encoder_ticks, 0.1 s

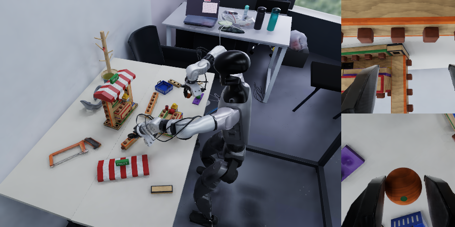R joints -102 -77 86 -33 8 23 76, 238 -140 123, 9 -4 -100, 73 68 4, 30. L joints -95 59 -103 30 73 -21 2, 436 179 75, 68 -22 -70, 30 95 0, 57. Camera 13 864 972, 23 -68 -70, -95 -31 0
891,1176,3027,1670,2133,2313,2917,30,969,2719,880,2384,2875,1804,2069,57

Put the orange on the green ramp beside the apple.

804,1377,2994,1794,2103,2199,2978,19,969,2719,880,2384,2875,1804,2069,57
